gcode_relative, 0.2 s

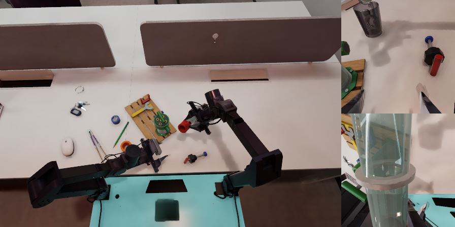R 273 -109 165, 7 67 -74, -70 -49 -51, 35. L 169 12 88, 41 -80 -43, -90 -43 -5, 63. Camera -112 -27 968, 48 0 -88, -3 -100 -1

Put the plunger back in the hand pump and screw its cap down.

T1 G91 G1 X0.0 Y0.0 Z0.0 A0.0 B0.0 C0.0 S0.0
T2 G91 G1 X-2.4 Y-14.7 Z-0.8 A-1.9 B-0.4 C-1.2 S63.7
